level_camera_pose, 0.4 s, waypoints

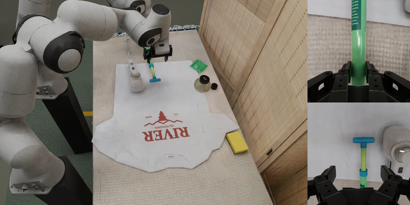R 30 815 882, -2 98 18, -98 2 -19, 77. L -38 925 1146, 5 99 -16, -98 2 -21, 23. Camera 995, 1 80 60, 100 -1 0
R507704471498598518402502481077 L491731536505599484402502479023

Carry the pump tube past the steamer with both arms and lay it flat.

R505695459497599517402500480085 L488737553503598483402500480000
